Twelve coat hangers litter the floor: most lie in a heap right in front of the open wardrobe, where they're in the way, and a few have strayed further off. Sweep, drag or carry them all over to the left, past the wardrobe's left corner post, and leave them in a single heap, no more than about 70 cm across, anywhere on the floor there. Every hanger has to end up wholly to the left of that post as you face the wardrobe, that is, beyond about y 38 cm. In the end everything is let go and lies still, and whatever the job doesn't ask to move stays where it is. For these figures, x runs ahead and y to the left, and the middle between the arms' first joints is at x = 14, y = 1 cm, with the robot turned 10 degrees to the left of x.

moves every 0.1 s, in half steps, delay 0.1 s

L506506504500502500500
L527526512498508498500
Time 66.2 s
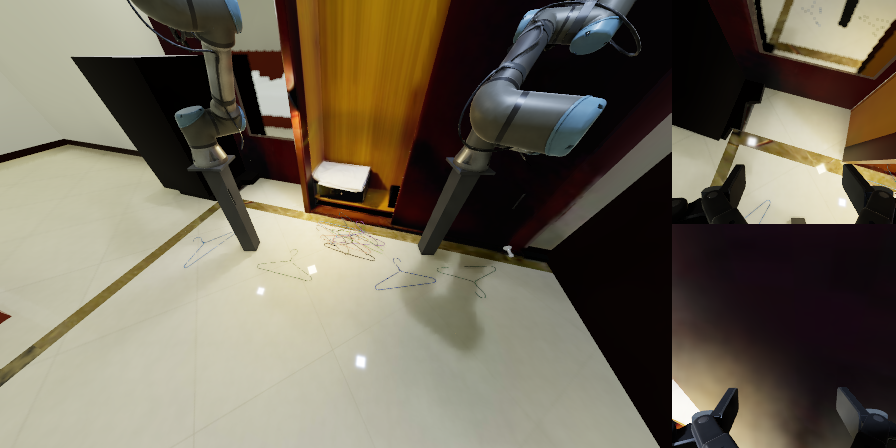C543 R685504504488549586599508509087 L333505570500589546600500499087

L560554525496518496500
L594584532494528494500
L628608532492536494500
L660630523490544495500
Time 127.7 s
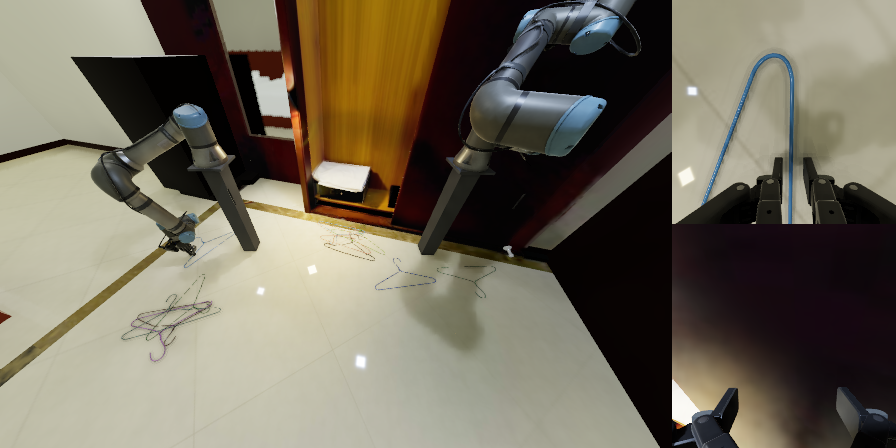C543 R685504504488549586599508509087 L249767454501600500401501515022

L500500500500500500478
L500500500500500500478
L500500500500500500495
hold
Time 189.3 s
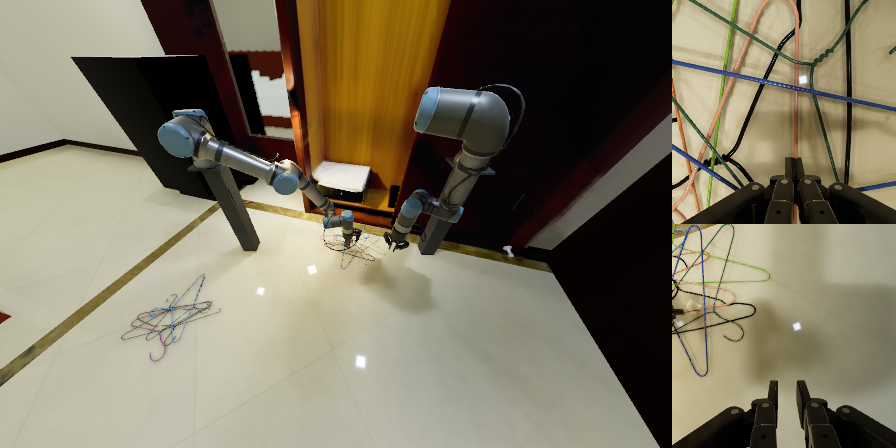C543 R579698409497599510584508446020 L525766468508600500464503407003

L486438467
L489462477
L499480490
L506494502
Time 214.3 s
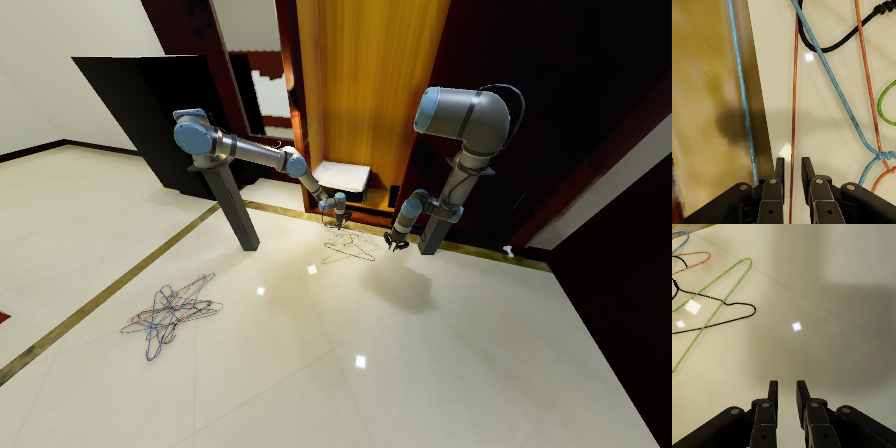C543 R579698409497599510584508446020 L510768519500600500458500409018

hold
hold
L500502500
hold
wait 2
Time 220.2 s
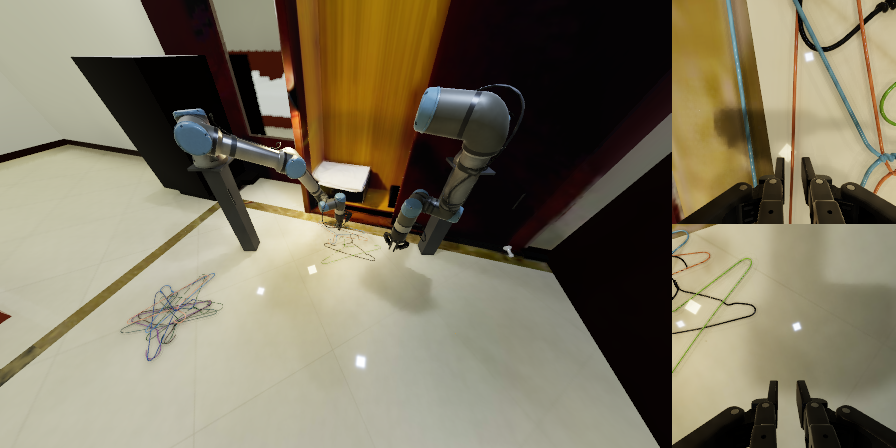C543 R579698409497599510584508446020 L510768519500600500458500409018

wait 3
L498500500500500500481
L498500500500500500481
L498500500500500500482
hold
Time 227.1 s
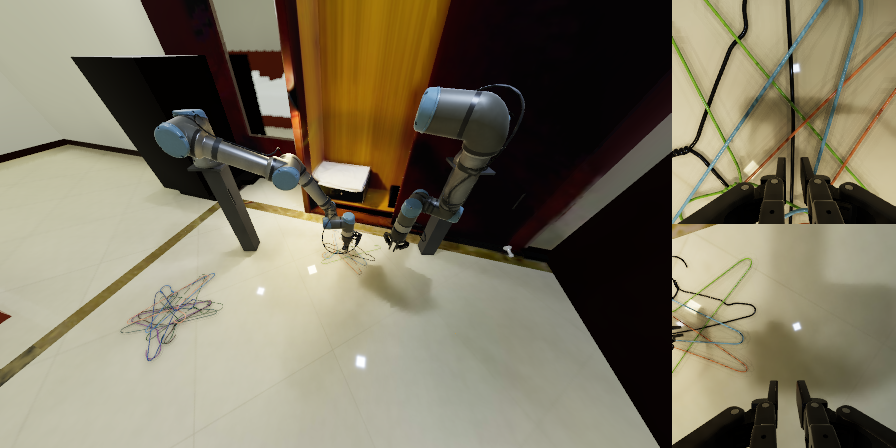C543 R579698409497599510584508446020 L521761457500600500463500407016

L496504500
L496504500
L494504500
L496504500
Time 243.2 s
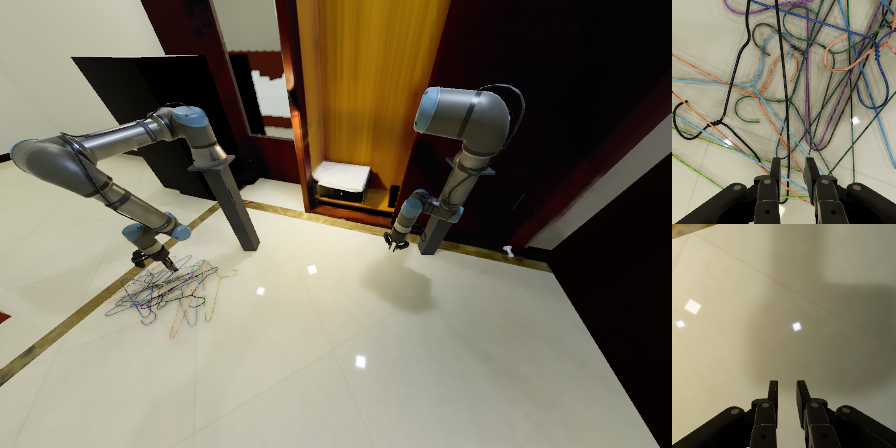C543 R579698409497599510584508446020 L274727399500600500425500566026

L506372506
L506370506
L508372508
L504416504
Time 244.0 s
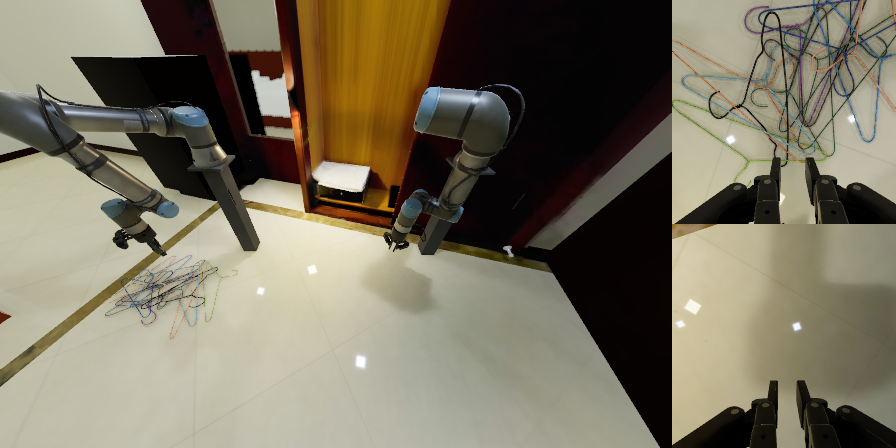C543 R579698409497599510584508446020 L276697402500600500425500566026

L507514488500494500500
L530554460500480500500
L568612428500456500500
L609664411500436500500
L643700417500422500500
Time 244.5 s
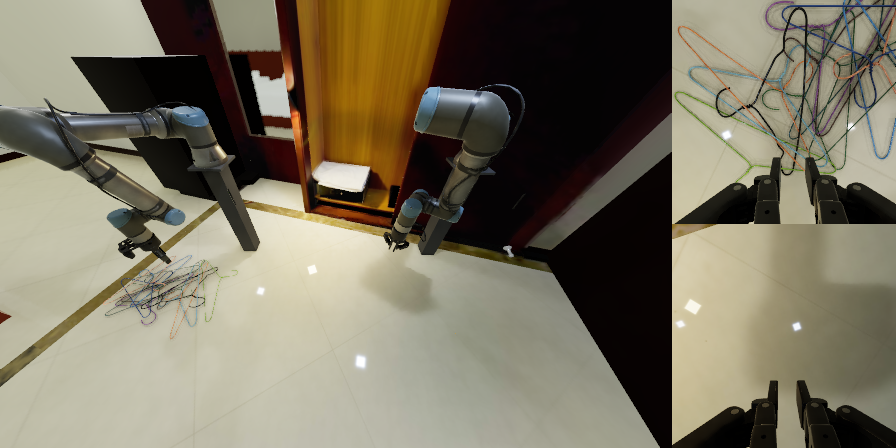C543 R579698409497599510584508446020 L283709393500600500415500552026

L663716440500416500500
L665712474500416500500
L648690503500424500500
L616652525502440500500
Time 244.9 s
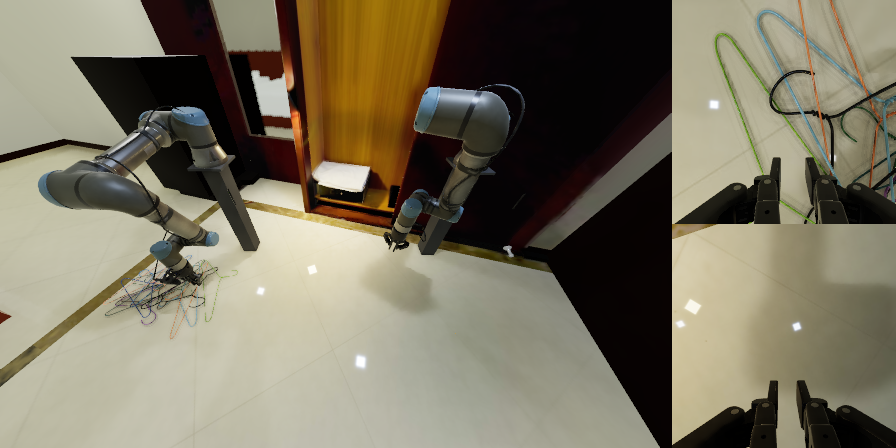C543 R579698409497599510584508446020 L311746383500600500400500504026

L572598524502460500500
L531544516500482500500
L506512506
hold
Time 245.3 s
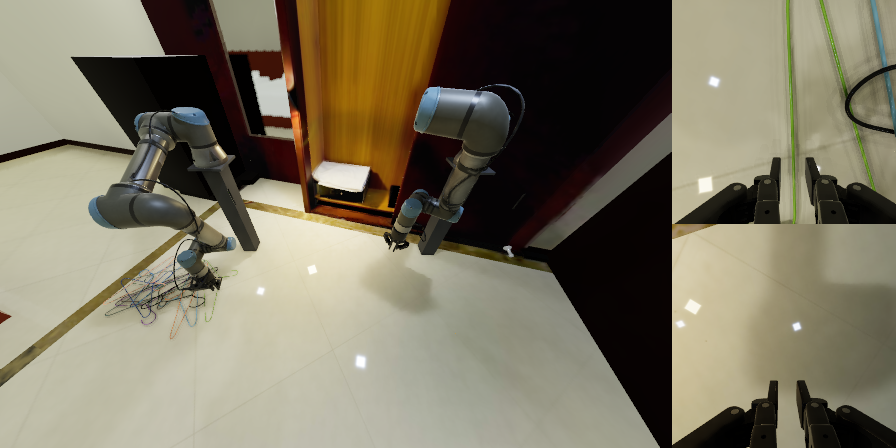C543 R579698409497599510584508446020 L324762386500600500402500481026

hold
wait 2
L500502502502498500494
L500504500500498500494
L500506500500498500494
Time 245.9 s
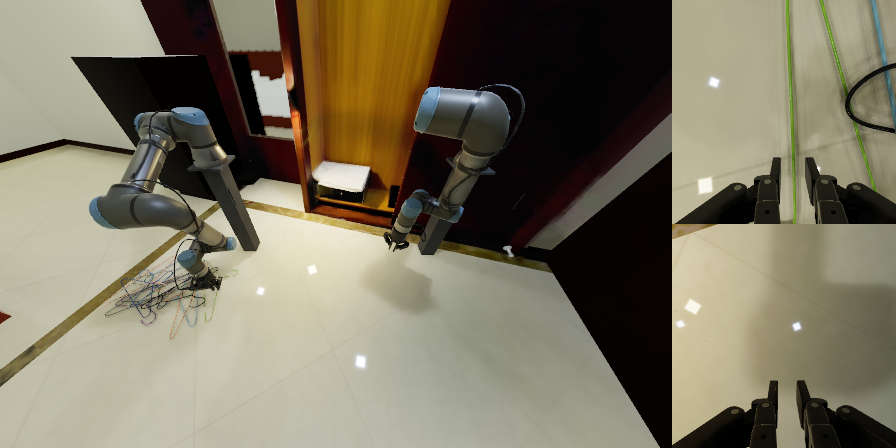C543 R579698409497599510584508446020 L323762387500600500402500481023

L500506498
L500504500500498500500
L498504500
L498506500500496500500
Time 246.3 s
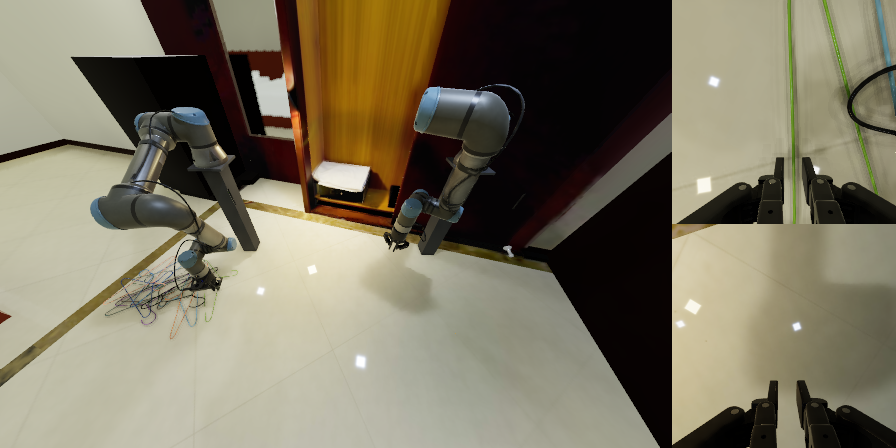C543 R579698409497599510584508446020 L324763387500600500402500480019

L498506500
L500506500
hold
L500504500
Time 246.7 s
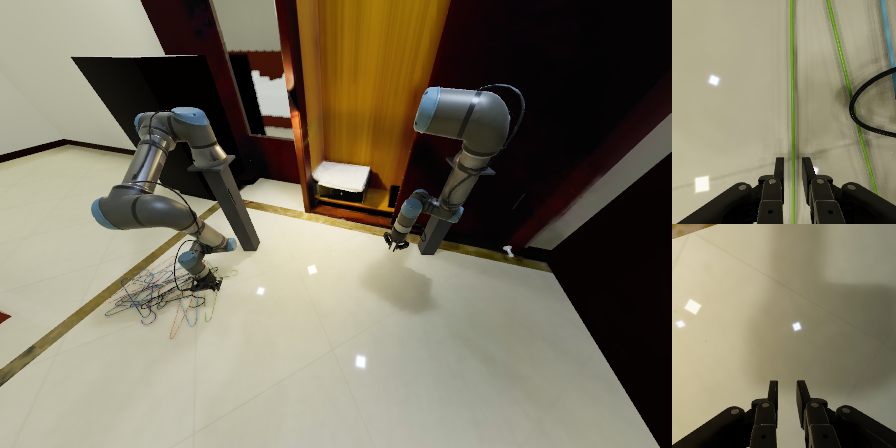C543 R579698409497599510584508446020 L323764386500600500402500479019

L500504500
L498506500
L498506500
L498506500
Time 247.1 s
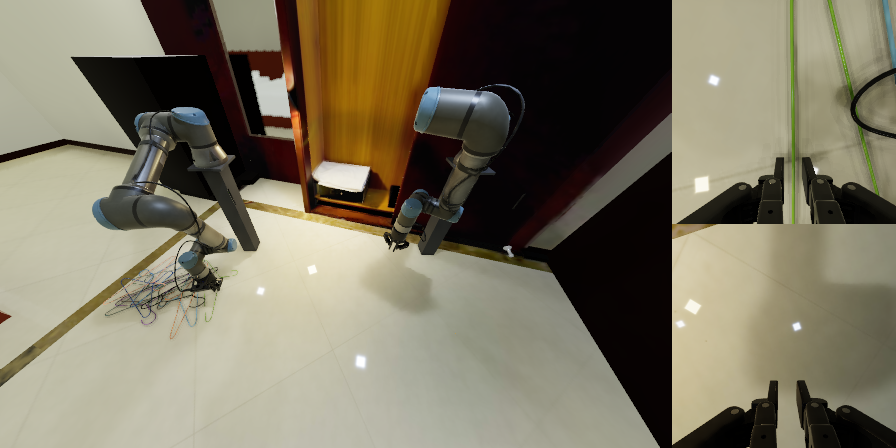C543 R579698409497599510584508446020 L323765386500600500402500479019

L500506500
L500506500
L500504500
L498504500
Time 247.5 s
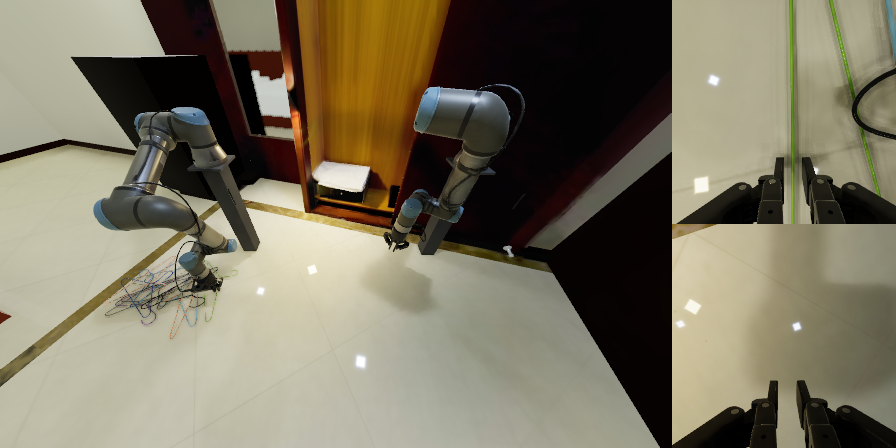C543 R579698409497599510584508446020 L323766386500600500402500479019

L498504500
L500506502
L500504502
hold
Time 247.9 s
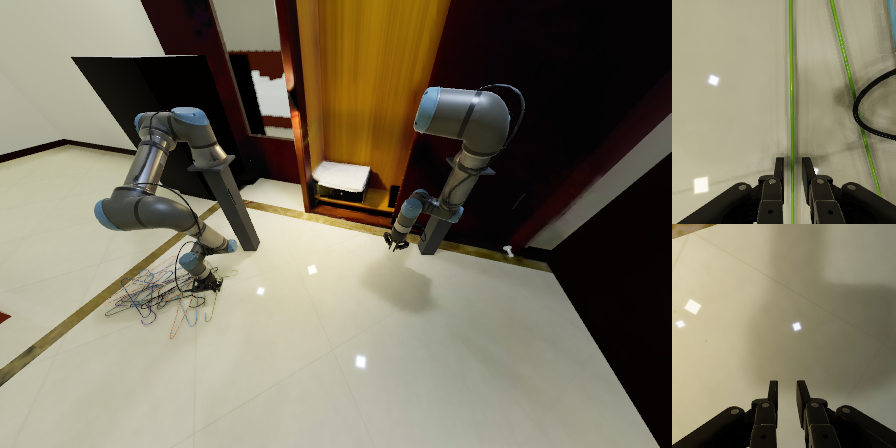C543 R579698409497599510584508446020 L323767387500600500402500479019

L500502498
hold
L500504500
hold
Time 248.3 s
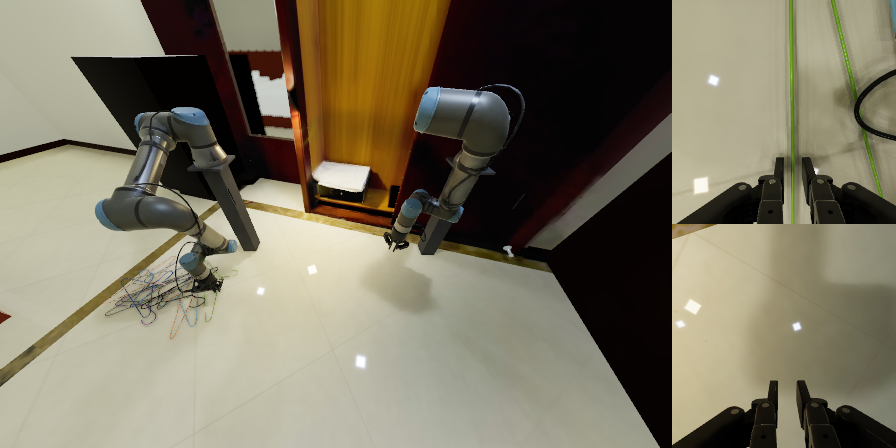C543 R579698409497599510584508446020 L323767386500600500402500479019

hold
hold
L500502498
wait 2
L500502502
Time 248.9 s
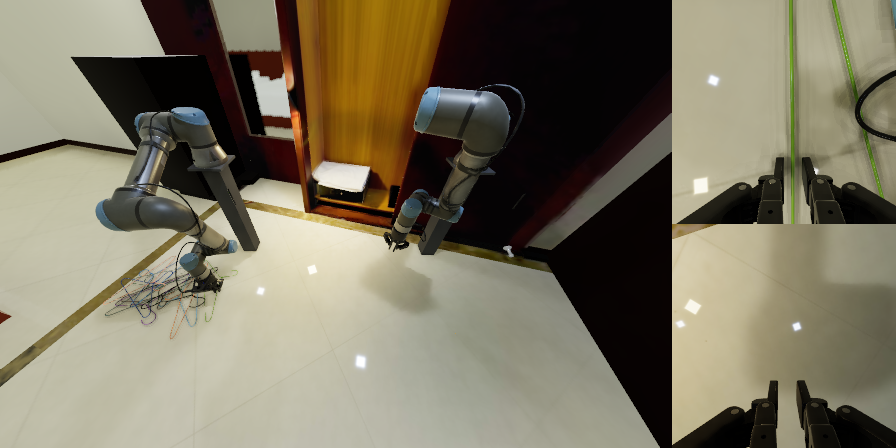C543 R579698409497599510584508446020 L323768386500600500402500479019

hold
hold
L500500500
L500500500
hold
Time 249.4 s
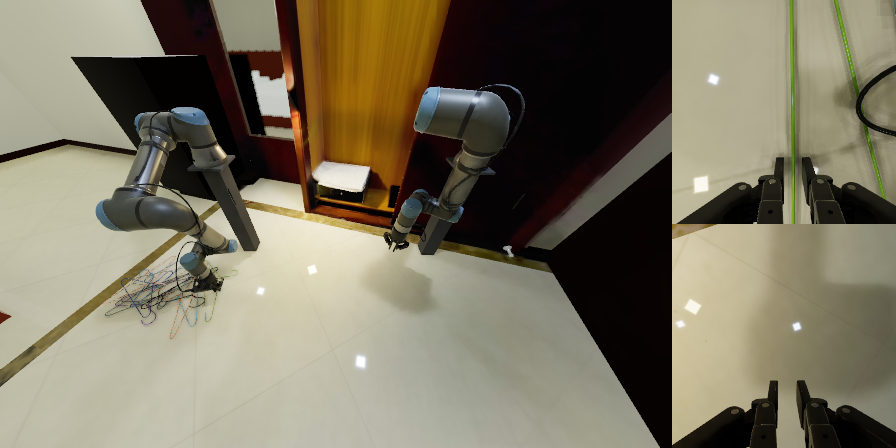C543 R579698409497599510584508446020 L323768387500600500402500479019

L500498506
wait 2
L500500498
L500500494
L500500492
L500500492
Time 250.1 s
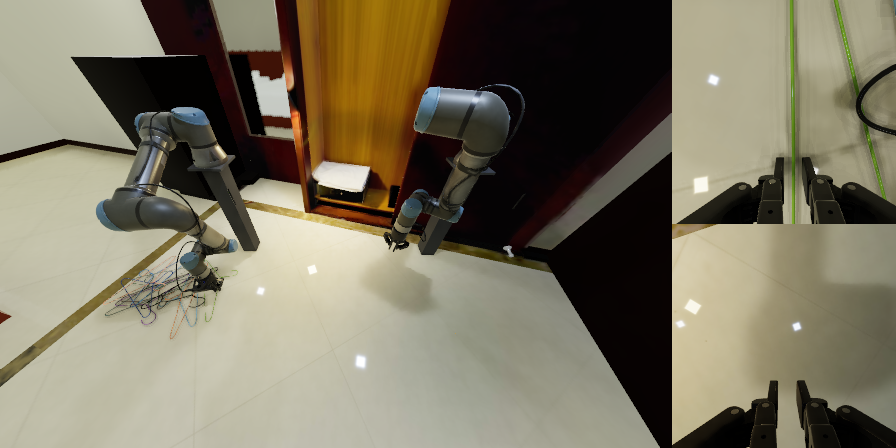C543 R579698409497599510584508446020 L323768387500600500402500479019

L500500494
L500498494
L500498494
L500498494
L500498496
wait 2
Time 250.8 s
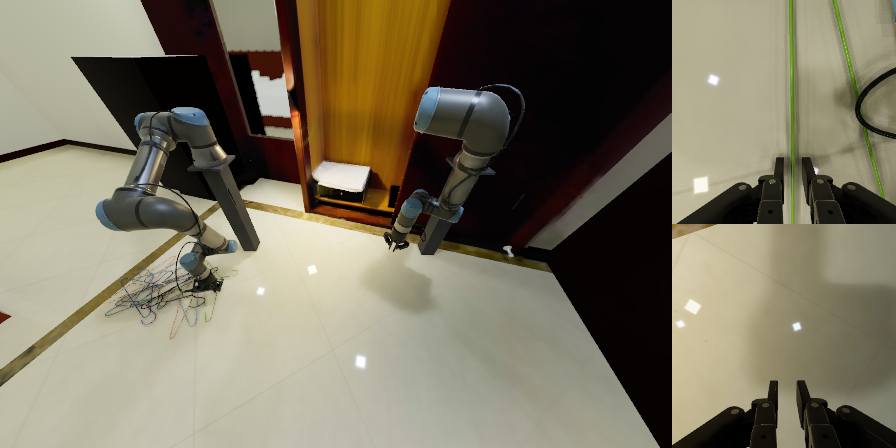C543 R579698409497599510584508446020 L323768387500600500402500479019

hold
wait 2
L500500500500498500480
L500500500500498500480
L500500500500498500481
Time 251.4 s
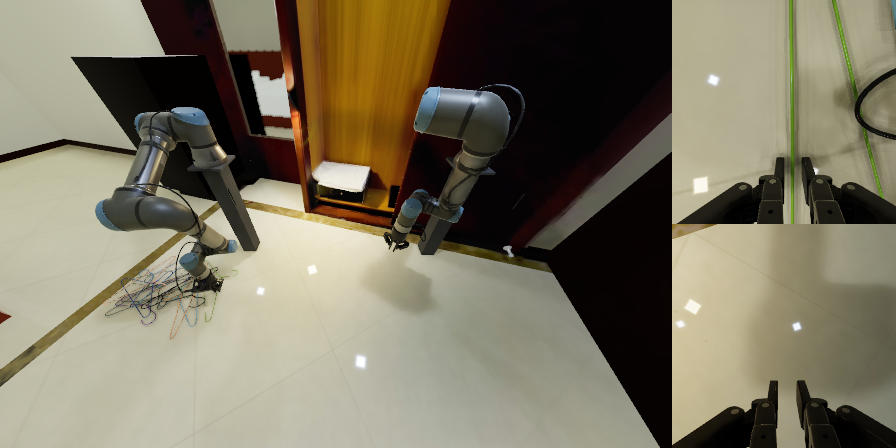C543 R579698409497599510584508446020 L323767387500600500402500478011

hold
hold
hold
hold
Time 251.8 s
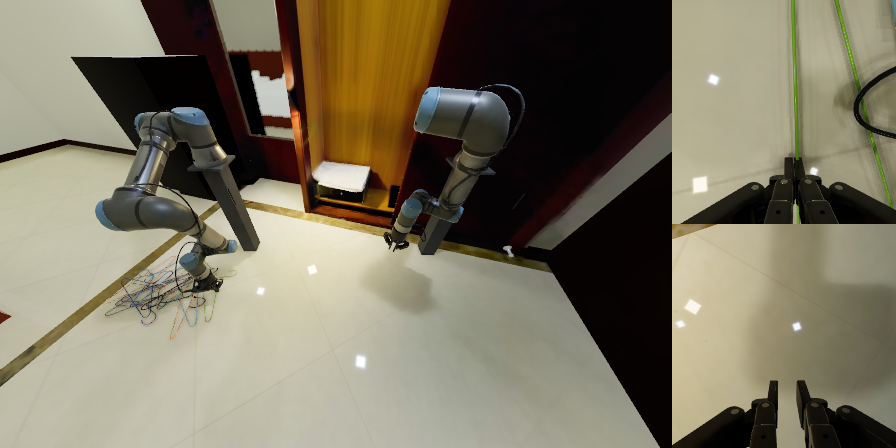C543 R579698409497599510584508446020 L323767387500600500403500478003

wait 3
L492494500
L484488503
L474488504
L470494504
L468498504
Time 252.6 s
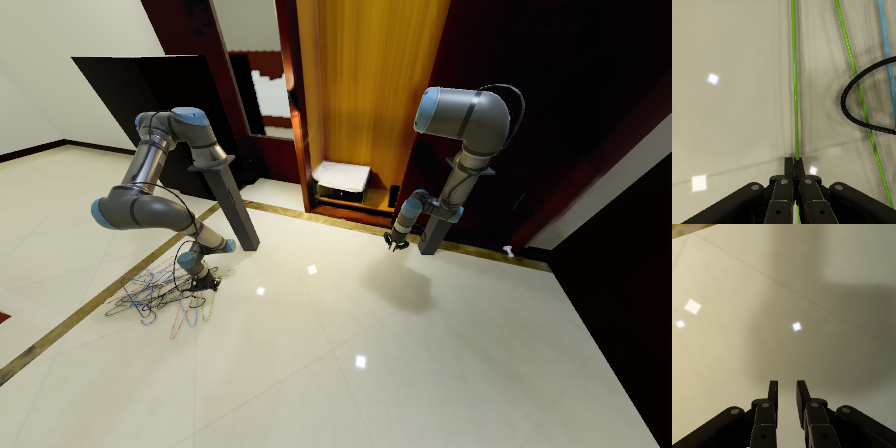C543 R579698409497599510584508446020 L320766387500600500403500478003

L468498504
L470498502
L472498502
L476498501
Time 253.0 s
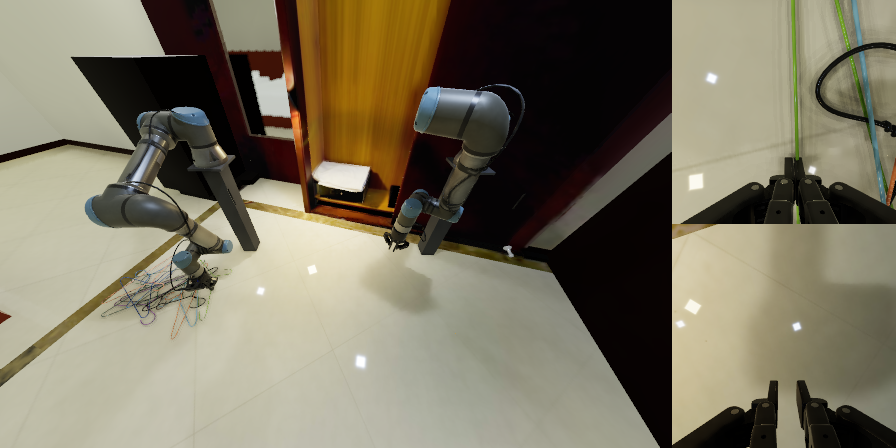C543 R579698409497599510584508446020 L314766388500600500403500478003

L480498501
L480498501
L482498501
L482498499
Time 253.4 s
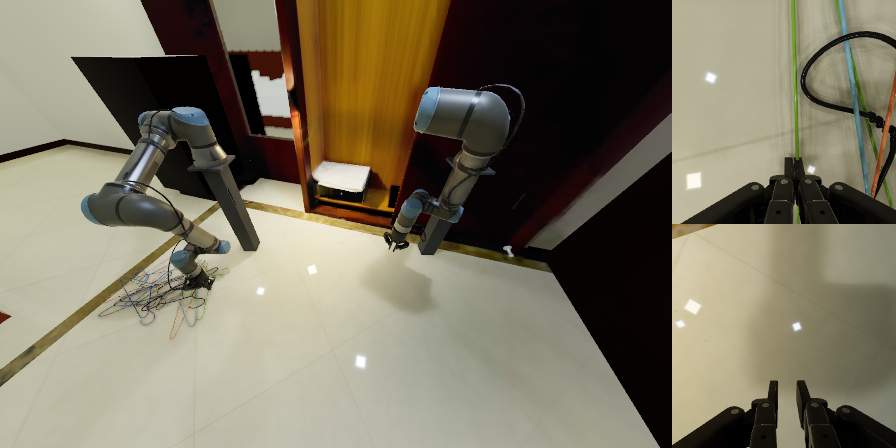C543 R579698409497599510584508446020 L311765389500600500403500478003

L486498499
L486500499
L488500501
L488500501
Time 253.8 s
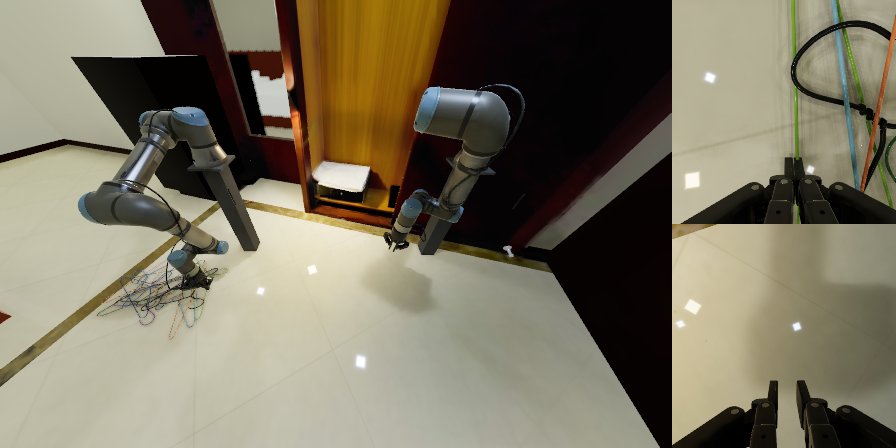C543 R579698409497599510584508446020 L308765389500600500403500478003

L490498501
L490498499
L492498498
L492500500
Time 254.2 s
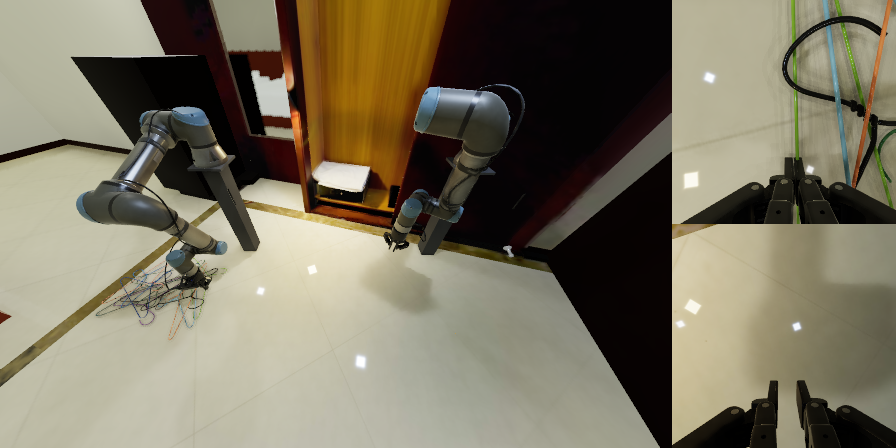C543 R579698409497599510584508446020 L306765389500600500403500478003

L494500498
L494500498
L494500498
L494500498
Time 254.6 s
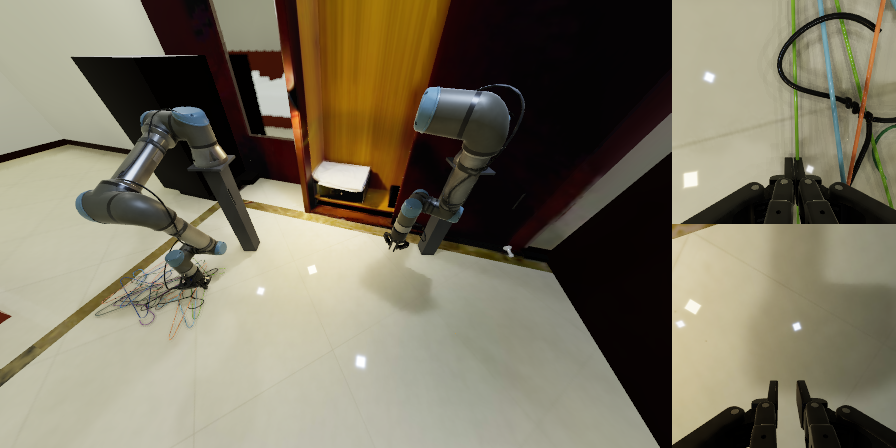C543 R579698409497599510584508446020 L305765390500600500403500478003

L494500498
L494498498
L494498498
L494498498
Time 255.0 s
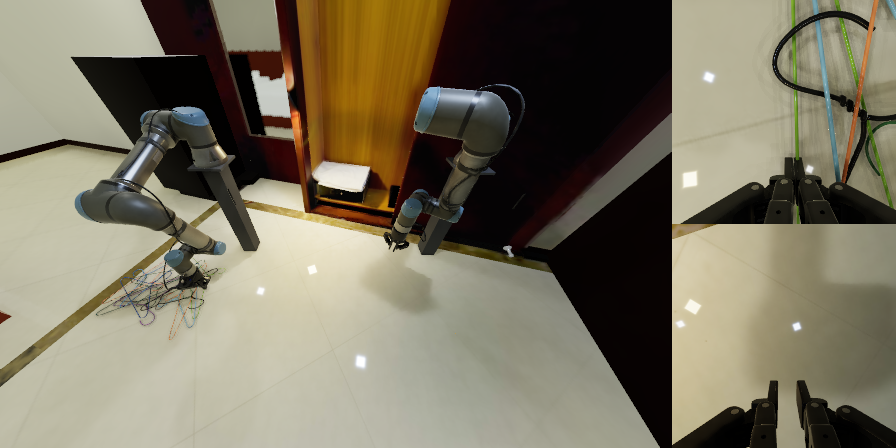C543 R579698409497599510584508446020 L304765390500600500403500478003

L494500500
L494500500
L494500500
hold
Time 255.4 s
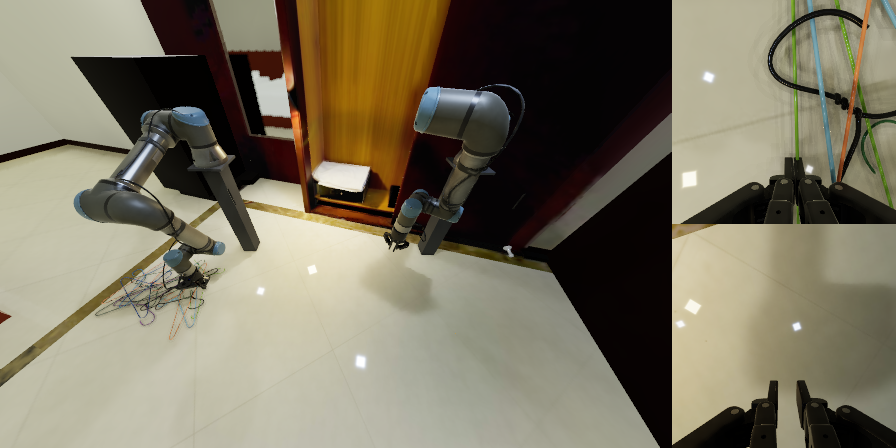C543 R579698409497599510584508446020 L303765390500600500403500478003

hold
hold
hold
L500496498500502500519
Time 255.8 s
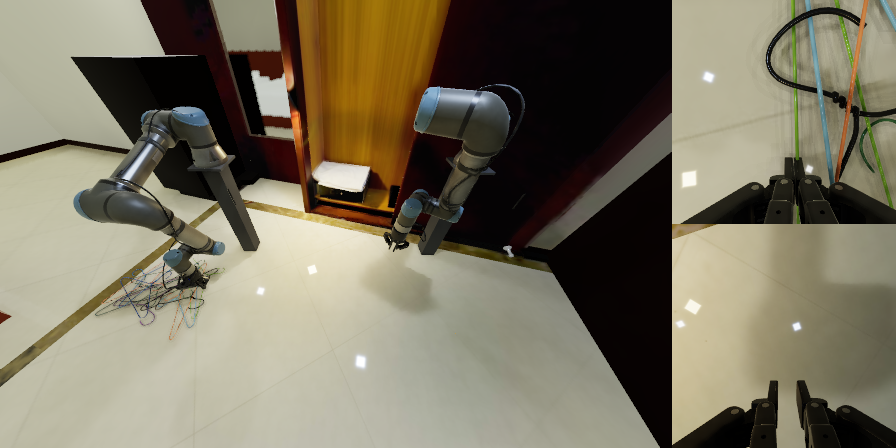C543 R579698409497599510584508446020 L303765390500600500403500478003

L500494498500502500518
L500474500500500500519
L502456502500500500506
L490418505
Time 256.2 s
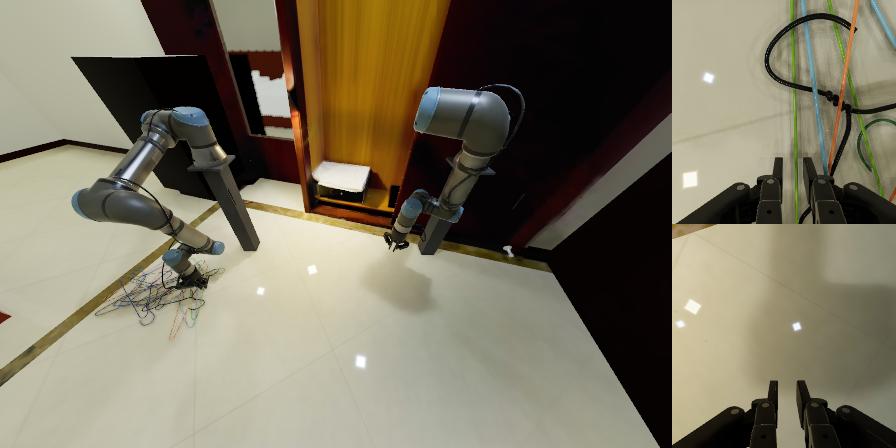C543 R579698409497599510584508446020 L303762390500600500402500478022

L478396505
L463382510
L457384513
L451386515
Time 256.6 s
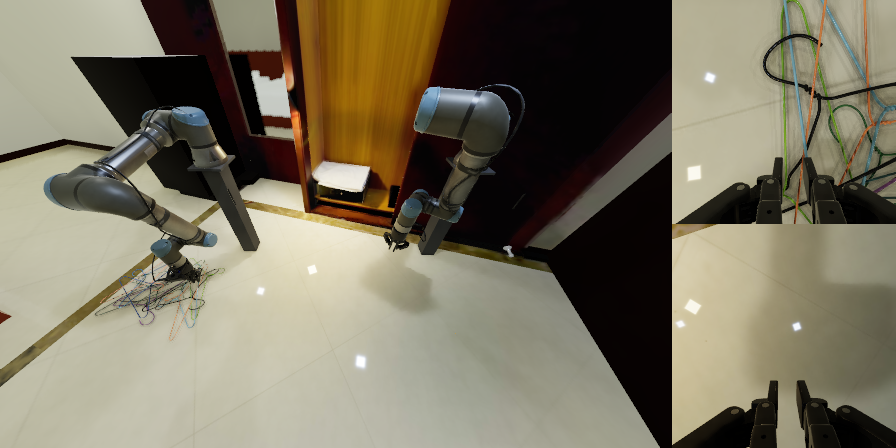C543 R579698409497599510584508446020 L299744391500600500402500478022

L449386515
L447388515
L447388517
L445390517
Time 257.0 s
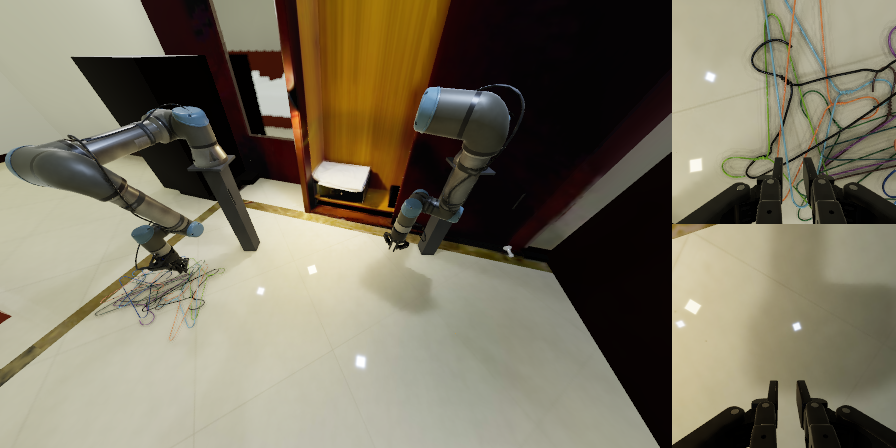C543 R579698409497599510584508446020 L289724394500600500402500478022

L445390517
L443390517
L443390519
L443390519
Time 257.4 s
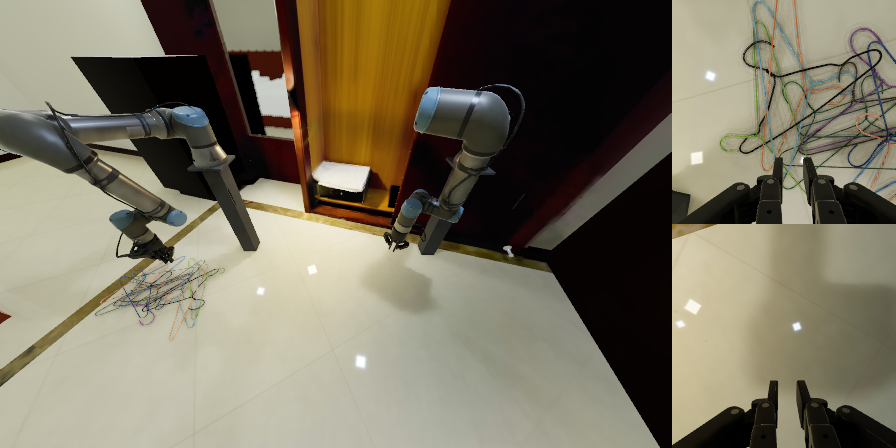C543 R579698409497599510584508446020 L279704397500600500402500478022

L443390519
L441390518
L441392520
L463432512
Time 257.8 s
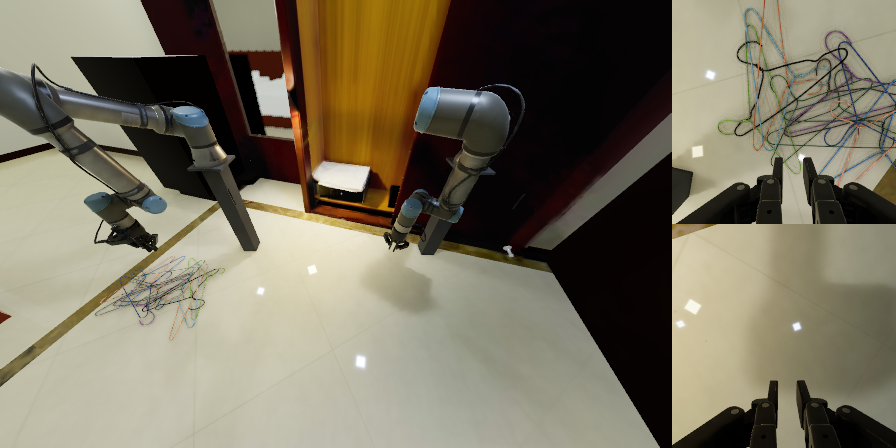C543 R579698409497599510584508446020 L270687400500600500402500478022

L484470507
hold
hold
hold
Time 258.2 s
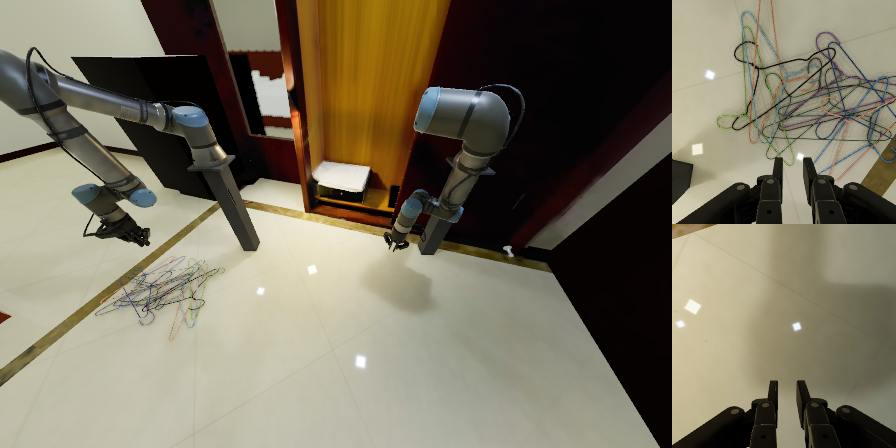C543 R579698409497599510584508446020 L266678401500600500402500478022

hold
hold
hold
hold
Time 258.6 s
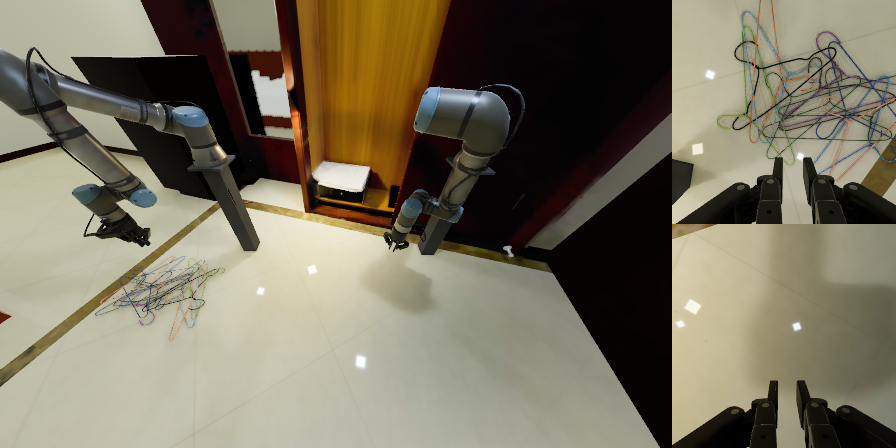C543 R579698409497599510584508446020 L266678401500600500402500478022

hold
hold
hold
hold
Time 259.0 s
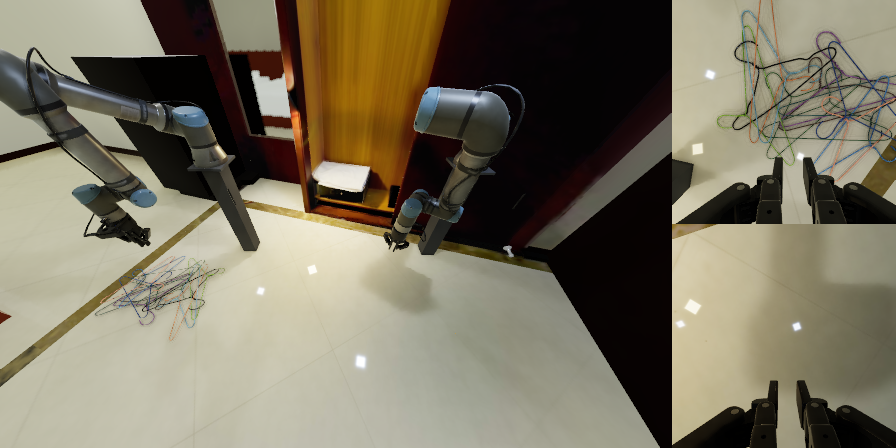C543 R579698409497599510584508446020 L266678401500600500402500478022

hold
hold
